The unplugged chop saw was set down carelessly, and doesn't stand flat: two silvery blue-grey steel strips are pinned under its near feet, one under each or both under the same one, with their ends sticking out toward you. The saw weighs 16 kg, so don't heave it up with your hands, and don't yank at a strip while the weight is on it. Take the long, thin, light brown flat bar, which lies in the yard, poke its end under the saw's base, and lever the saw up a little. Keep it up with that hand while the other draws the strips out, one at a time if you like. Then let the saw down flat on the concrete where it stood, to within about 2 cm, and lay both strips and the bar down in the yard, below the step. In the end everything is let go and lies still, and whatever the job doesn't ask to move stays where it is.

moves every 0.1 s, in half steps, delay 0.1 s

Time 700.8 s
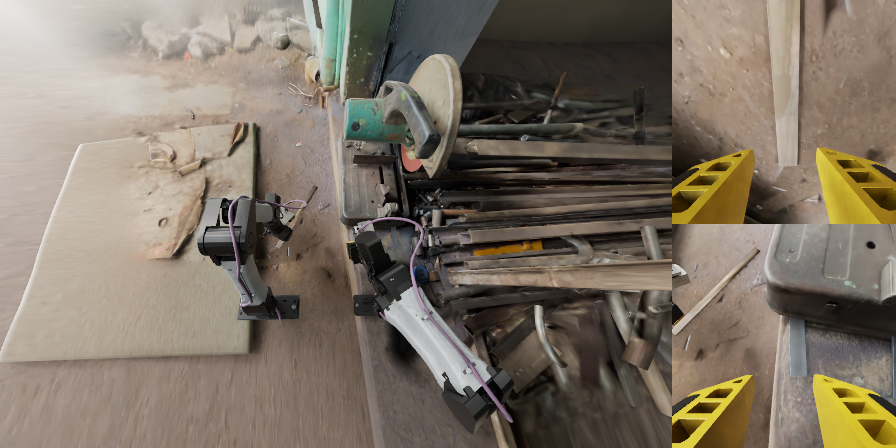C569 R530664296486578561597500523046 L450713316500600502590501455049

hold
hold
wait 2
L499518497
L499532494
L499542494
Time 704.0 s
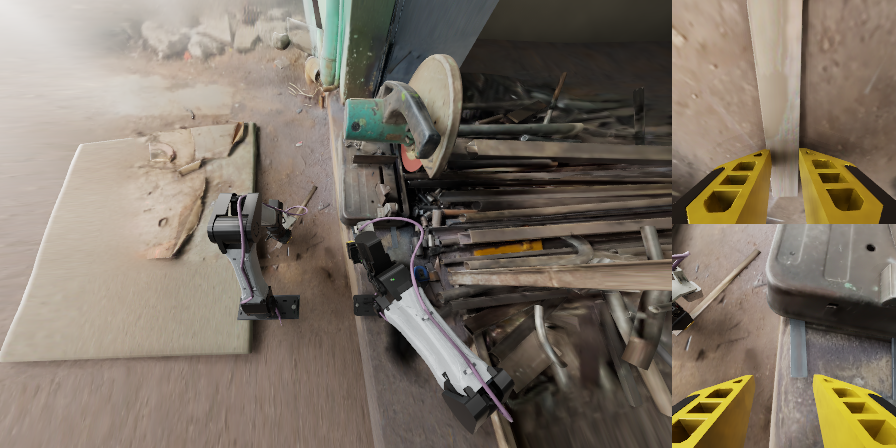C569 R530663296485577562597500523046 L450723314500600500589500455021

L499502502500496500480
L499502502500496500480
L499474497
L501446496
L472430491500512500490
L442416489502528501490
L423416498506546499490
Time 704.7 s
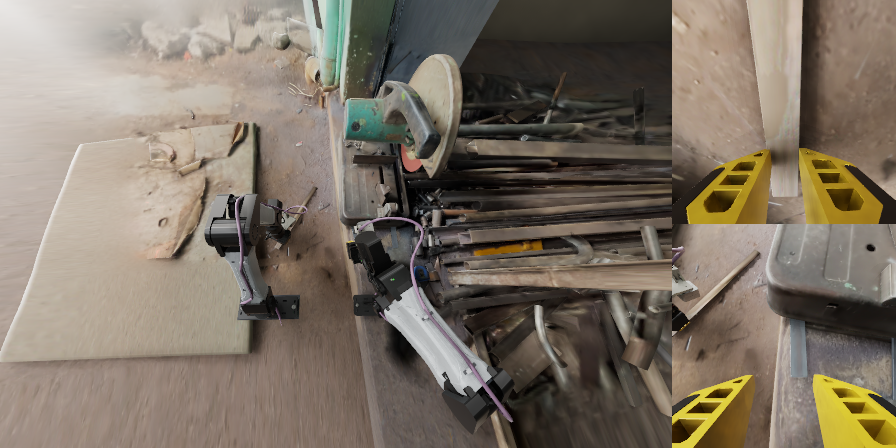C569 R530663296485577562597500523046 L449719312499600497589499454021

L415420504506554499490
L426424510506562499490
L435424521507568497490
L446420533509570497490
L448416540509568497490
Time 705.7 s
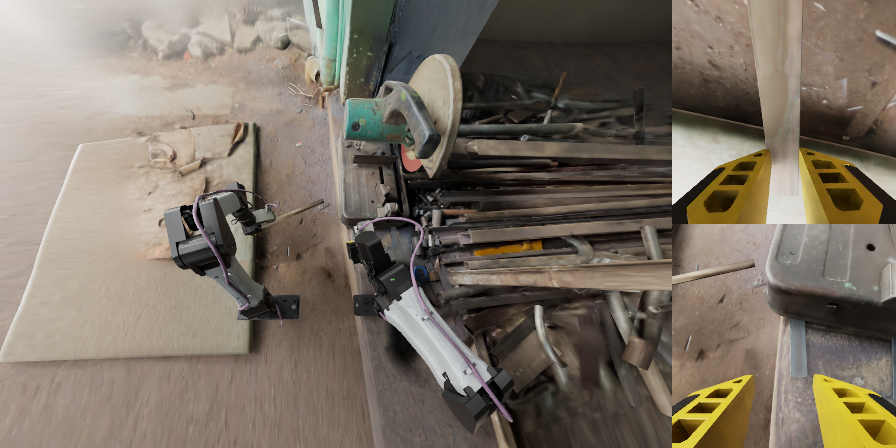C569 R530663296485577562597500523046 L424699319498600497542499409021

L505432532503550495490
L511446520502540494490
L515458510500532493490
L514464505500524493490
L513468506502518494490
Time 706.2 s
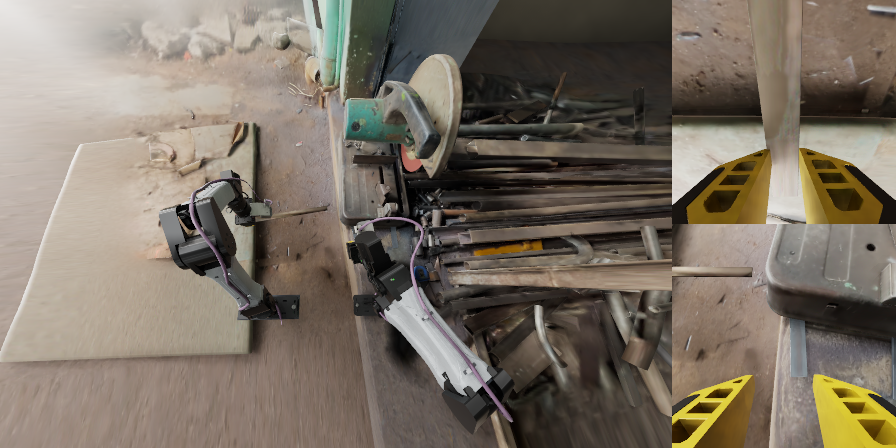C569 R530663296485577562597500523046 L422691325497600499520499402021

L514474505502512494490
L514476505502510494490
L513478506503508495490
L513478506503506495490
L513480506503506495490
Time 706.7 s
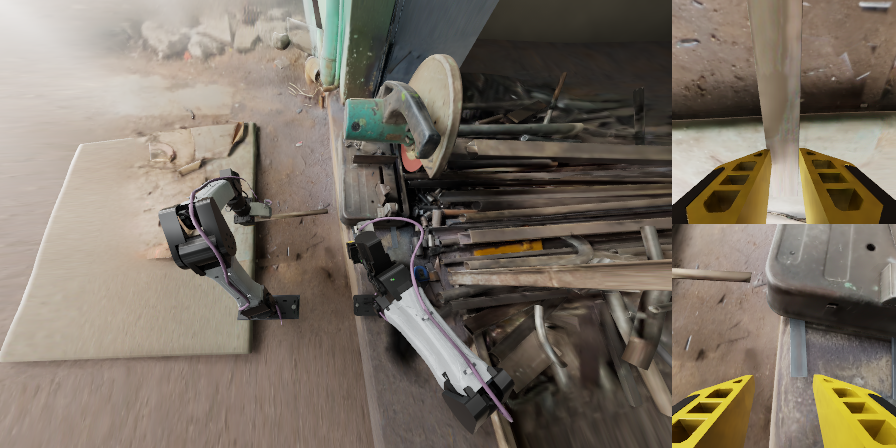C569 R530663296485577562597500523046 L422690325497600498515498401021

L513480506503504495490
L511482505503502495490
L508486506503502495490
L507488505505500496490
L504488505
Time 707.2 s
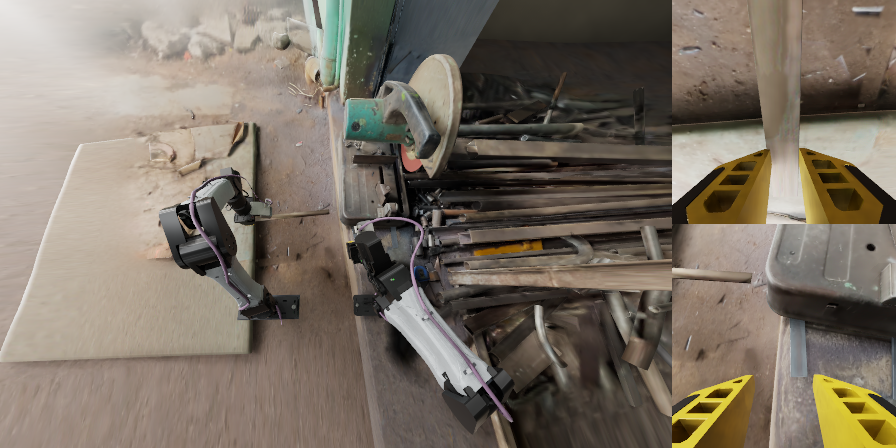C569 R530663296485577562597500523046 L424689325499600497513497401021

L502490504
L501496503
hold
L499504497
L499504497
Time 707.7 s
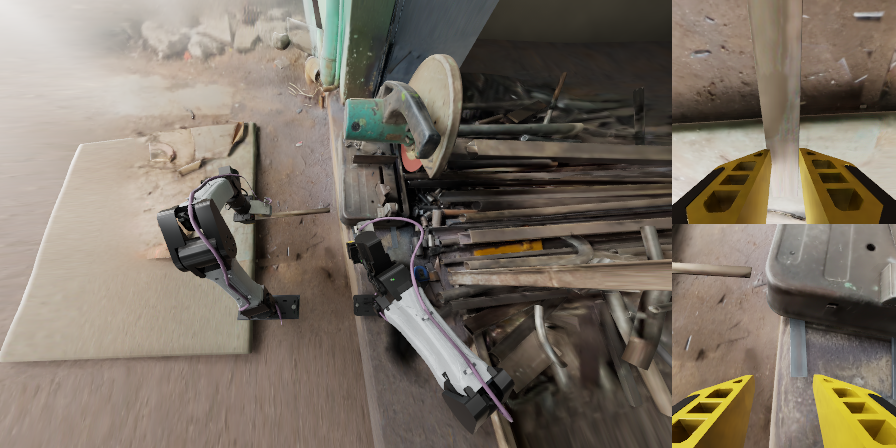C569 R530663296485577562597500523046 L424687326500600500513500401021

L499504497
L499504497
L499504497
L499504497
L499504497
L499504497
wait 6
R529510500498504499500 L522502496
R558520504496508499500 L546502493
R555522501494508498500 L542500495
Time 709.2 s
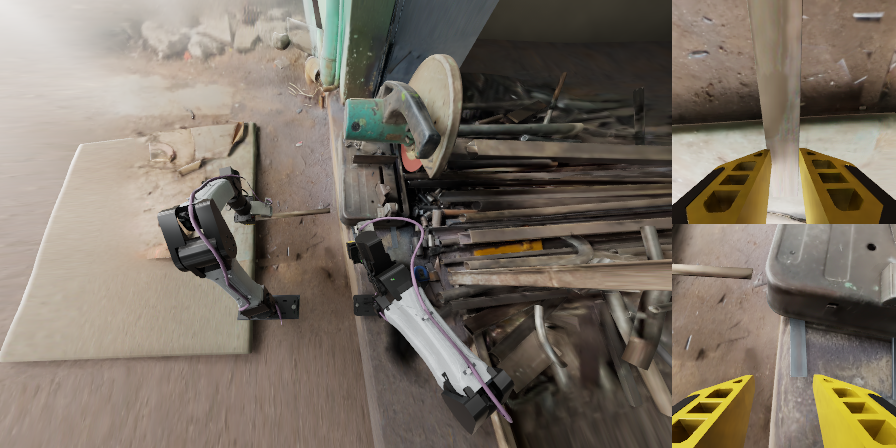C569 R531663296486578562598500522046 L425688325500600499513499401021

R558536494491504496500 L544492503
R556544490488498497500 L538488512
R550540491489500498500 L528490509
R553540490489500498500 L533488508
R552538492490496500500 L539488507
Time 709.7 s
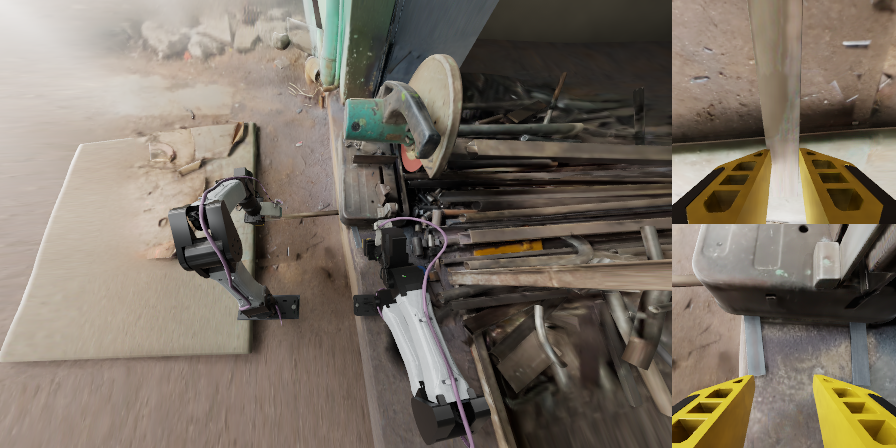C569 R545666298494579561599500511046 L434688325500600498512498401021

R543536493490498500500 L528488505
R547538496490496500500 L534486504
R547538498493494500500 L535486502
R543530501 L528488502
R546532500496496499500 L544490503
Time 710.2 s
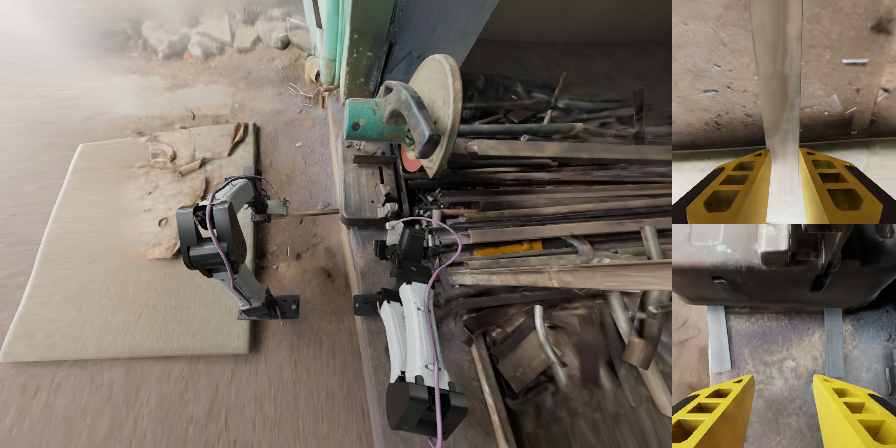C569 R558671297498584555600500504046 L441687326499600500512500401021

R549532502497496501500 L555492504
R544526503 L547492506
R549524507498498499500 L554494506
R553526507498496499500 L556496510
R548516508 L543496508
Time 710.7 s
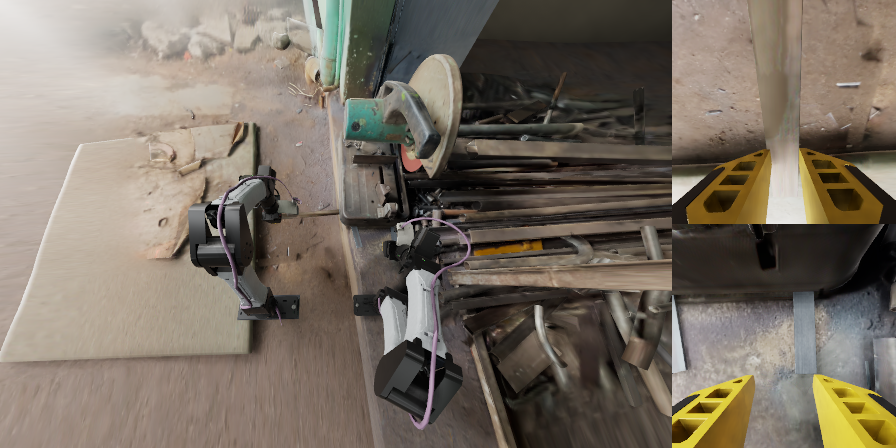C569 R568678296498587549600501501046 L450687327499600499512499401021

R528502512506496499500 L528518509501498491490
R506490516509492497500 L506540509501496484490
R499492512508494498500 L500558510503496478490
R497496508504496501500 L501570506501496477490
R498498506 L505558506501500481490
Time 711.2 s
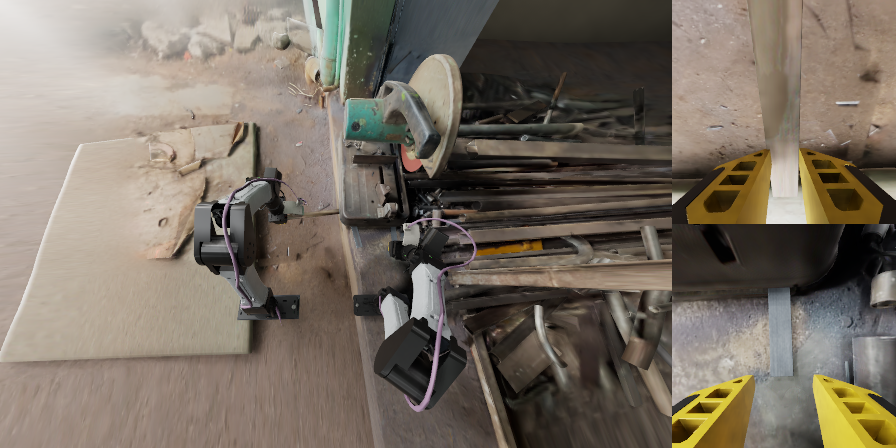C569 R573679297500587548600500500046 L455691327506600500513500401021

R498498503 L509548511502502482490
L510542514505504482490
L508544510502502482490
L505538503500502486490
L505536503501502488490
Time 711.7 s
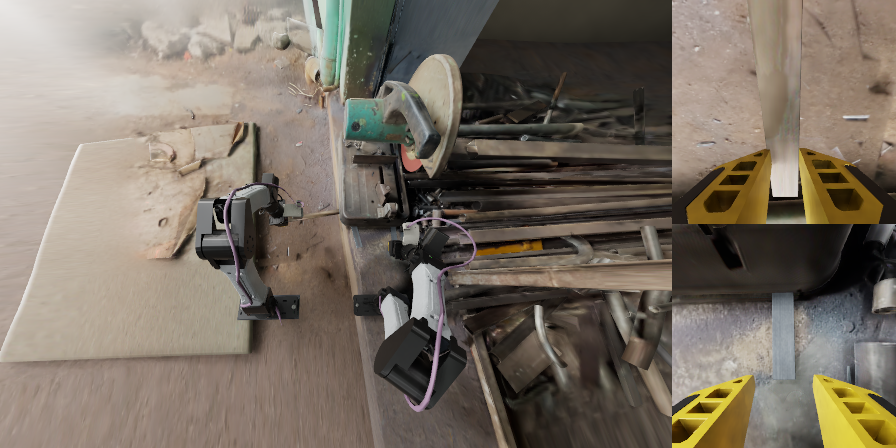C569 R573679298498587550600501502046 L456697328514599502513500401021

L507532505502502487490
L508534503500502486490
L506536502500500486490
L509536501500500486490
L509532501499500487490
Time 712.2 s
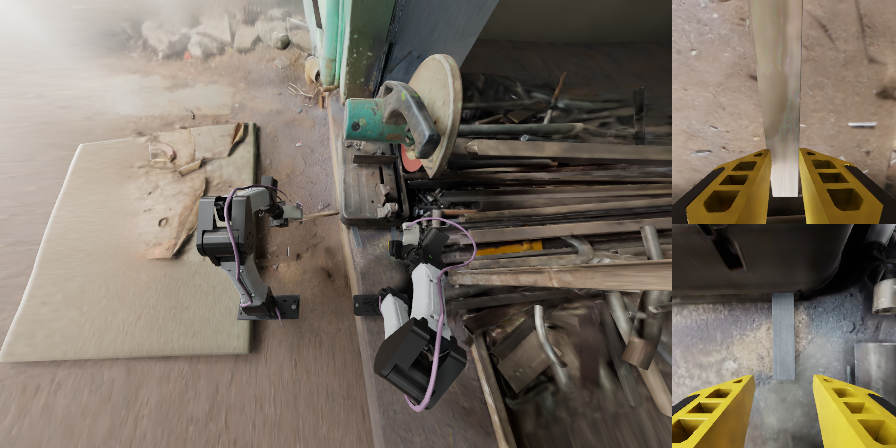C569 R573679298498587550600501502046 L456701328519598503513501401021

L508526503498502489490
L506522502500502490490
L506522502498502492490
L506522502498502492490
L506522502498502492490
L506520502498502492490
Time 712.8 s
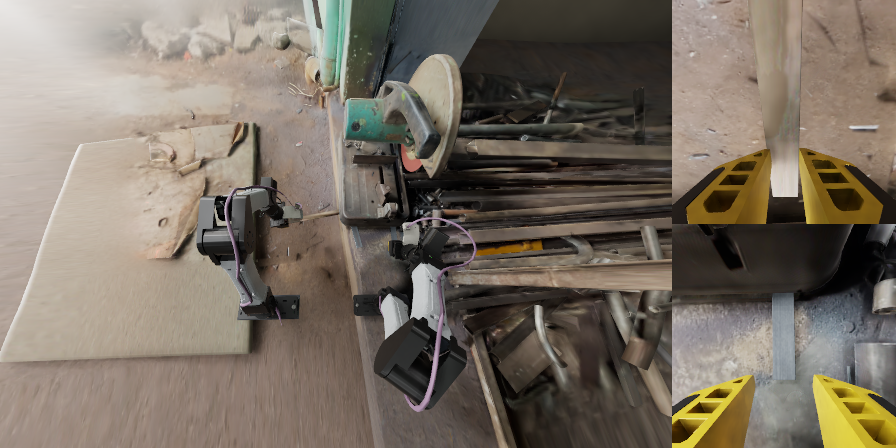C569 R573679298498587550600501502046 L457702328521598503513500401021

L506518499499502494490
L506516499
L506516499
L506514499
L506514499
L506514499
L506514499
L506514499
L506514499
L506514499
L506514499
L506514499
R499510504 L507524500498500499490
R500518507 L510534500498500496490
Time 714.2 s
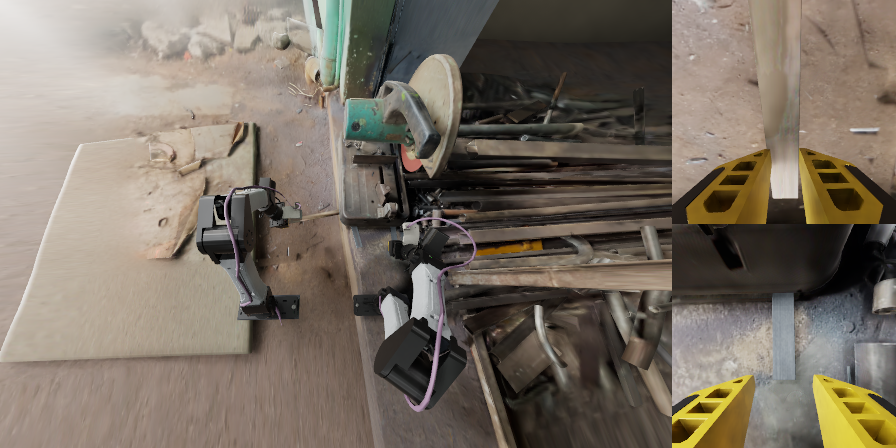C569 R573679298498587550600501502046 L457702328524597503513500401021

R500526510 L512542501499500494490
R499530512 L512550501499500494490
R498532511 L514556500500500493490
R499528509 L513558502
R502522508 L512554501
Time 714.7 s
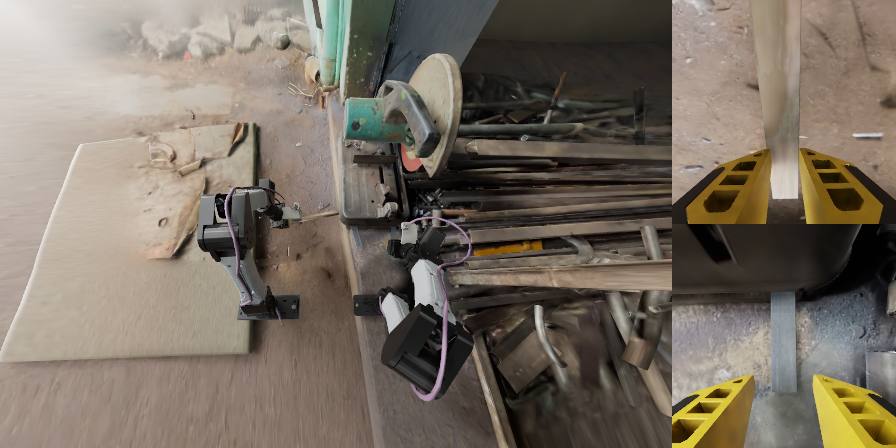C569 R572683300497587549600502502046 L457705328528596503512499401021

R501520506 L510544500
R502524501 L507536500
R499526497 L504532501
R498526496 L504530501
R499518497 L504530501
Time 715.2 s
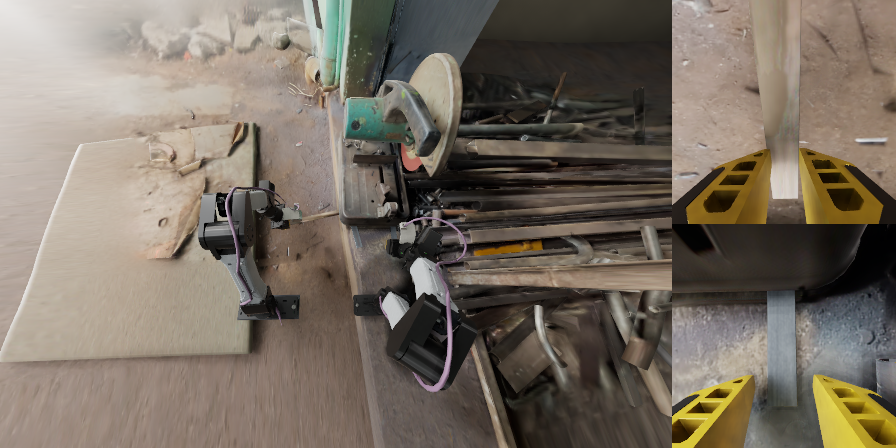C569 R573686301497587550600502502046 L458707328530595503512499401021

R499512497 L504530501
R498510496 L506530499
R497512493 L506530499
R496512492 L506530499
R497512491 L506530499
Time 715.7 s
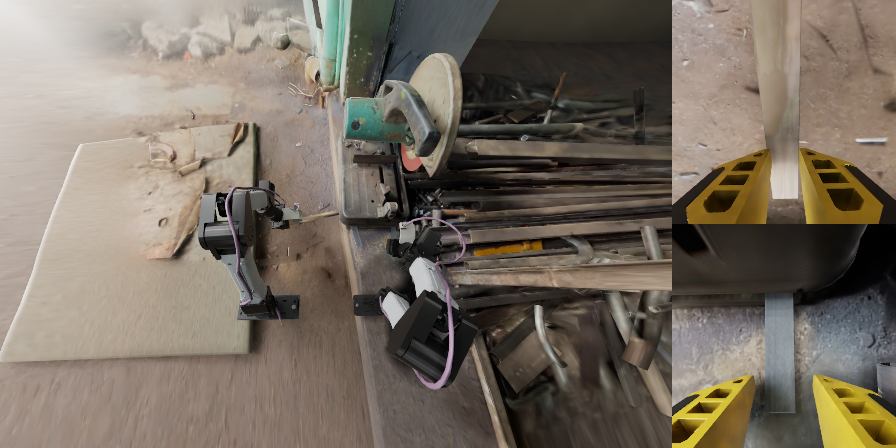C569 R573687302498586551600501502046 L458707328530595503512499401021

R497510491 L506530499
R497510491 L506530499
R495510489 L506530499
R495510489 L506530499
R495510489 L506530499
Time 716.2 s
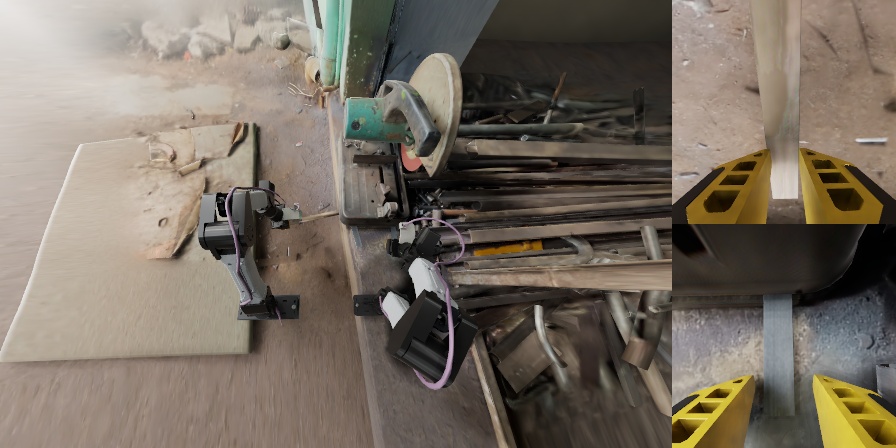C569 R573687302499585552600500502046 L458707328530595503512499401021

R495510489 L506530499
R495510489 L506530499
R494506491494500501460 L506530499
R490502493494500501460 L506530499
R493502493494500501476 L506530499
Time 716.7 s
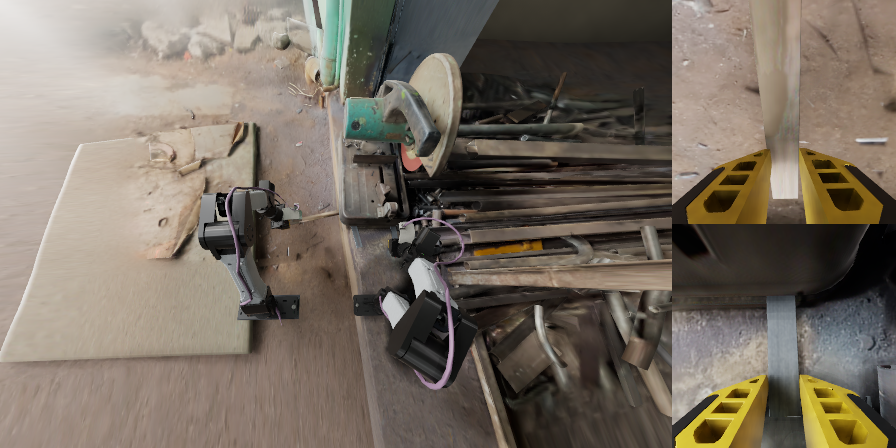C569 R573687302499585552600500502024 L458707328530595503512499401021

R494502491494500501478 L506530499
R496500485496500502478 L506530499
R495498475496500502478 L506530499
R496496446 L506530499
R496494422 L506530499
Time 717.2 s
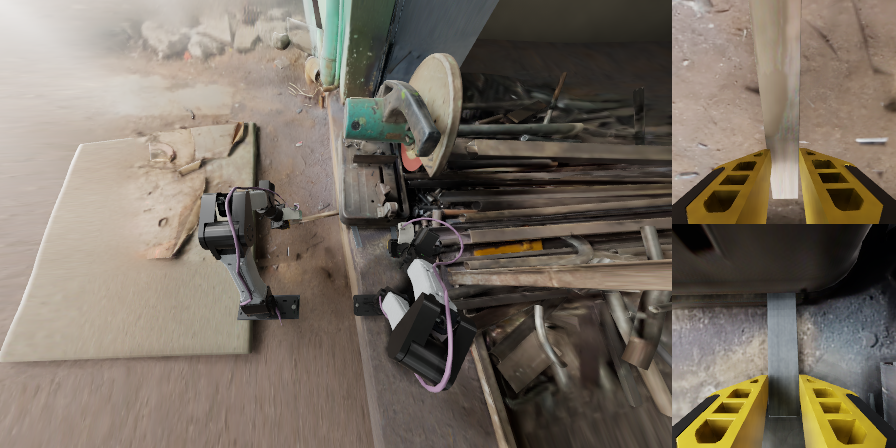C569 R572687301500586552600500501024 L458707328530595503512499401021

R497494430 L506530499
R492488431498494503490 L506530499
R488484429499490504490 L506530499
R487484445501490506490 L506530499
R478464461503488507490 L506530499
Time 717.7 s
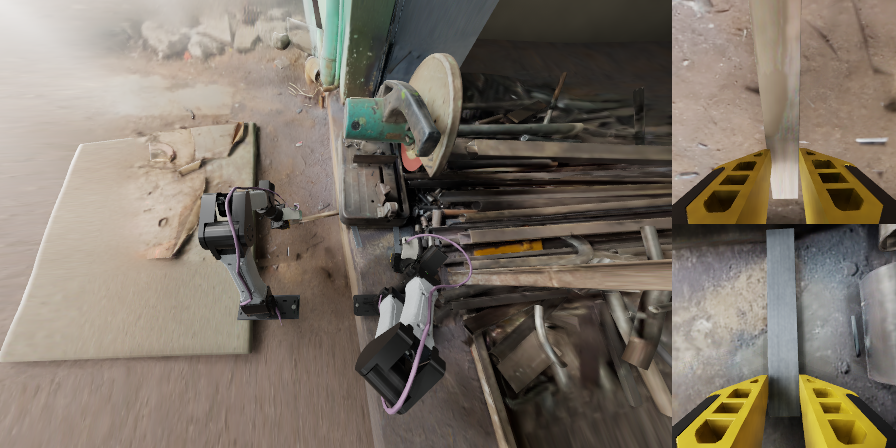C569 R575686285504587549600498495024 L458707328530595503512499401021

R470442477505484506490 L504530498
R447448488507486505490 L506530499
R430462500509490501490 L506530499
R416484506507492505490 L506530499
R413500496502490508490 L506530499
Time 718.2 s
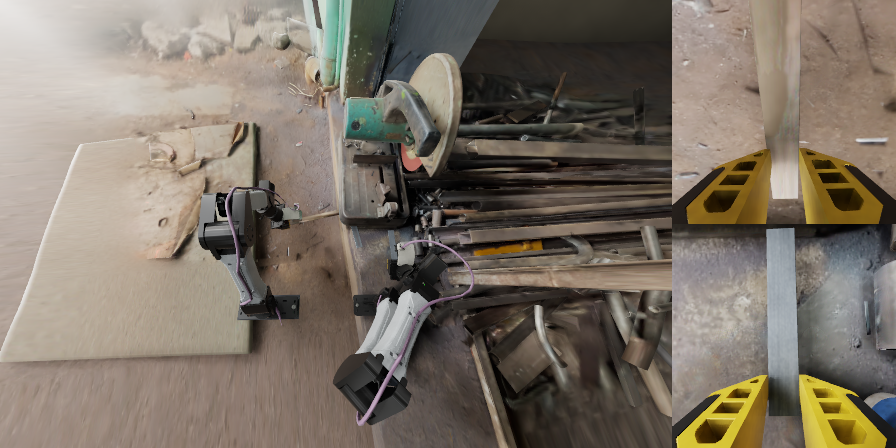C569 R566681281501586551600496505024 L458707328530595503512499401021

R419504491496490509490 L506530499
R440498493498492506490 L506530499
R441490498502490504490 L506530499
R437486503503486502490 L506530499
R444484508506486502490 L506530499
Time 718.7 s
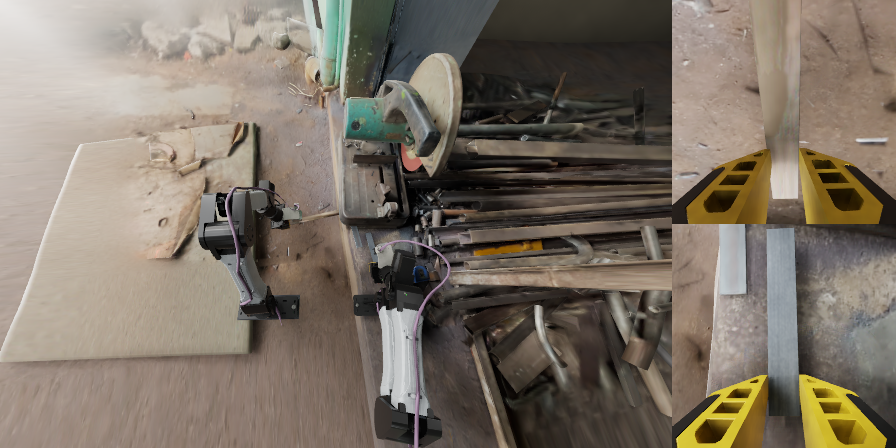C569 R549683279489587547597499524024 L458707328530595503512499401021

R443482512508486503490 L506530499
R440480517508486503490 L506530499
R443478519509486504490 L506530499
R433474527513484506490 L506530499
R425466536518482510490 L506530499
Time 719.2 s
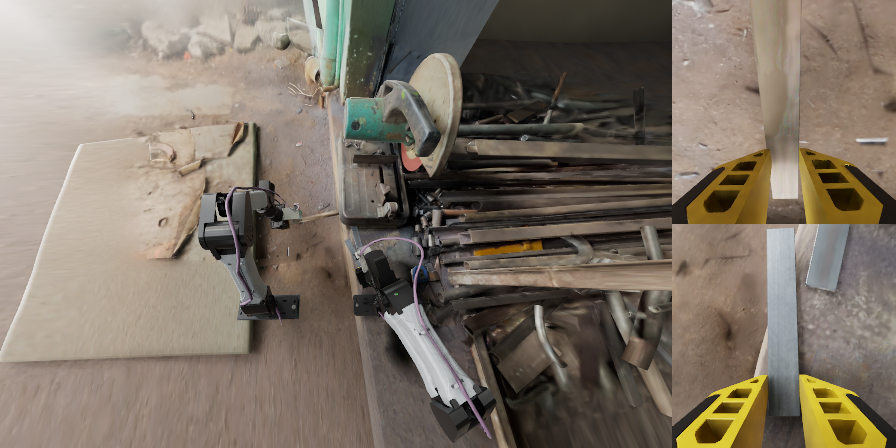C569 R536685275481590539590500545024 L458707328530595503512499401021

R427464535518482510490 L506530499
R417462543518482512490 L506530499
R407460550519484515490 L506530499
R404458551520484516490 L506530499
R394460558521488519490 L506530499
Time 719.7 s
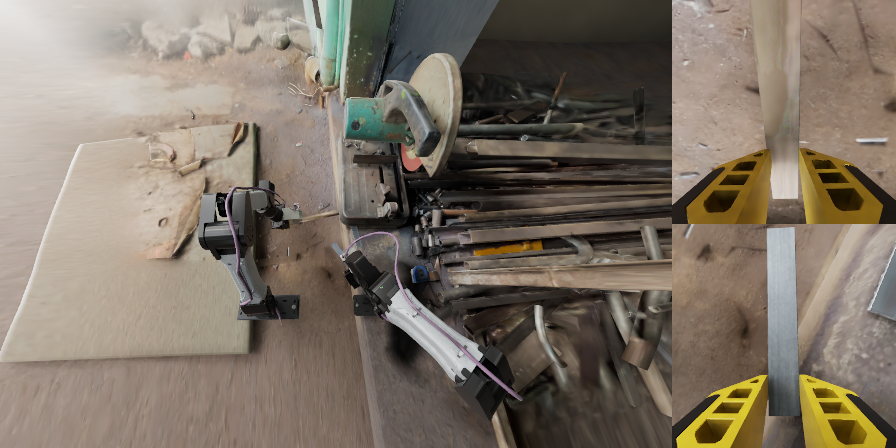C569 R525687275478592533581498559024 L458707328530595503512499401021

R388464561520492521490 L506530499
R379462567520492521490 L506530499
R374468571520492524490 L506530499
R375480569519492522490 L506530499
R385480564519492525490 L506530499
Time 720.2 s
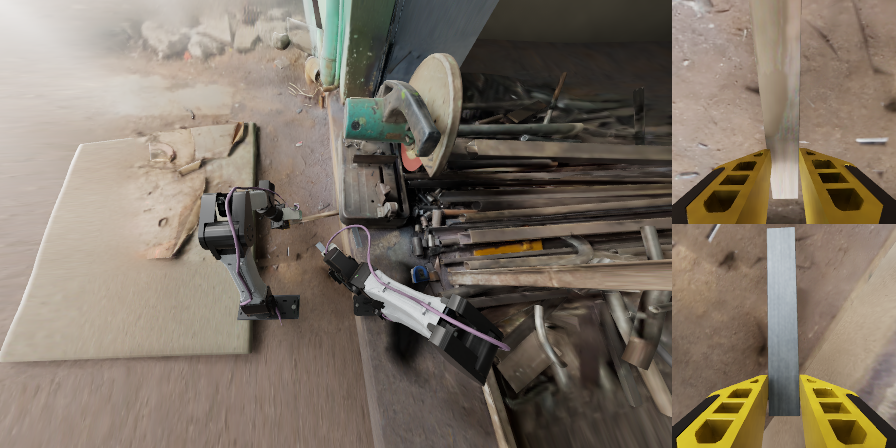C569 R511691278477593529574498567024 L458707328530595503512499401021

R394498558517494524490 L506530499
R402512554517496524490 L506530499
R414512548515496520490 L506530499
R425520546517498521490 L506530499
R429526546517500524490 L506530499
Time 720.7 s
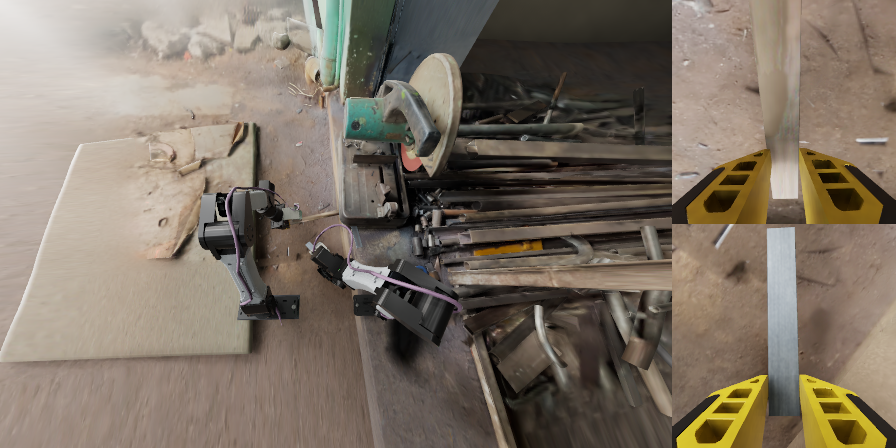C569 R501701282476593528571498570024 L458707328530595503512499401021

R436536544517502524490 L506530499
R445544538515502520490 L506530499
R450538534515502520490 L506530499
R452528535515502520490 L506530499
R452518535515502520490 L506530499
